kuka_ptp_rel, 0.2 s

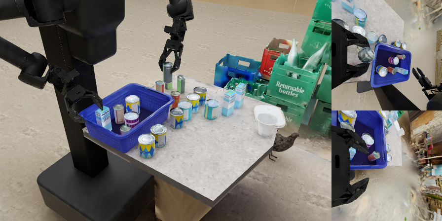R joints 75 -30 21 -127 -15 -15 -28, 96 -175 155, 77 7 -64, -3 -99 -14, 90. L joints -29 110 -81 -133 25 -6 -26, 166 270 214, 5 -58 -81, -100 -9 0, 49. Camera 873 -823 865, -45 69 -57, 84 55 0

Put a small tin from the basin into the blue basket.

R: GRIP(90.0)
L: PTP_REL {A1 0.14, A2 -0.93, A3 0.42, A4 -5.71, A5 1.87, A6 6.68, A7 4.22}
L: GRIP(7.3)
